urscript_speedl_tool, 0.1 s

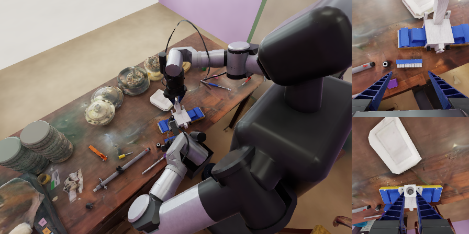R 6 819 609, -1 100 0, 91 1 40, 28. L -1 855 390, -21 83 52, 93 0 38, 101. Camera 910, 0 85 53, 100 0 0

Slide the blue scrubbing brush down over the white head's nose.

speedl(in_tool([0.000, 0.000, 0.000, 0.00, 0.00, 0.00]), a=5) # right
rq_move(255) # right
speedl(in_tool([0.033, -0.003, -0.001, 0.01, -0.05, 0.06]), a=5) # left
rq_move(3) # left
